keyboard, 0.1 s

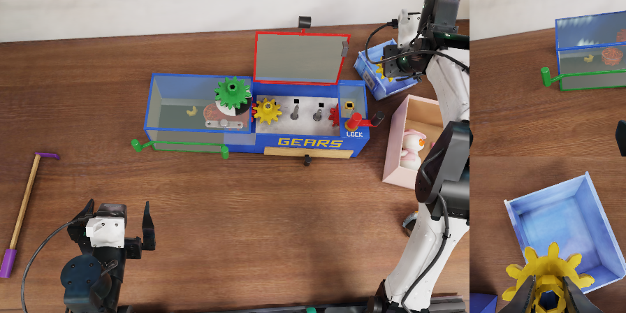R 356 760 536, -1 86 52, 100 -2 5, 20. L -227 715 185, -2 29 96, 99 13 -2, 99. Camera 885, -1 93 37, 100 1 0

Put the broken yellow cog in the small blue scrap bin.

R> d3 f4 w4 q1 x13
